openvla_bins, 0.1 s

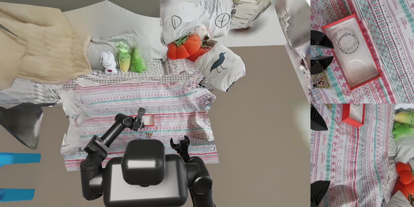R 174 255 1325, -16 -56 82, 98 -17 8, 94. L -122 178 1421, 7 17 98, 93 35 -13, 15. Camera 1486, 0 -38 -92

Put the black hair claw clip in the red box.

128 128 128 128 128 128 255 126 146 125 126 128 130 84
